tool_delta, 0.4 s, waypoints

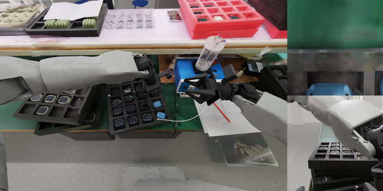R 154 332 251, -98 -16 6, 7 0 100, 49. L 61 527 380, 34 94 9, 21 2 -98, 37. Base. Head 0 58. Camera 596, -1 84 54, 100 1 0

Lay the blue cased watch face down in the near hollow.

R500500500500500500501 L489502517498498498494 B500500500 E500500
